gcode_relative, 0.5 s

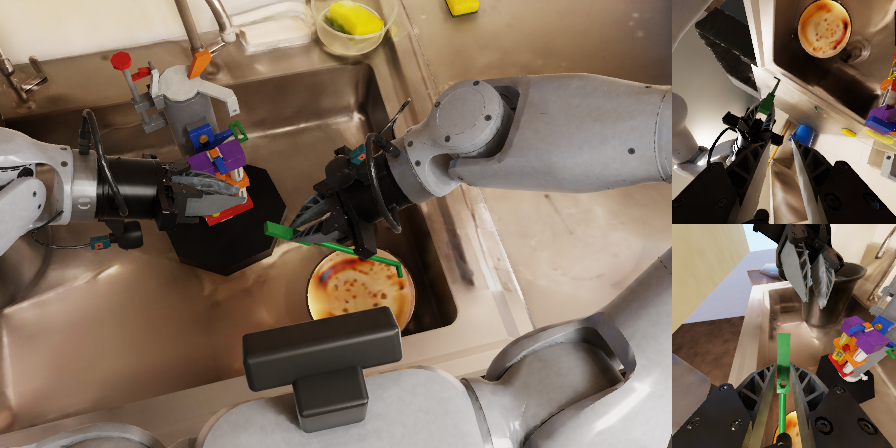R 290 -10 359, 0 82 -57, 99 -6 -10, 14. L 335 53 407, -3 -92 -39, 85 18 -50, 24. Camera -71 19 1115, 43 -9 -90, -21 -98 0

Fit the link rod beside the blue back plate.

T1 G91 G1 X1.1 Y-10.9 Z22.0 A-12.0 B-4.9 C-4.1 S0.0
T2 G91 G1 X3.2 Y-0.1 Z1.7 A1.9 B13.6 C6.2 S25.4
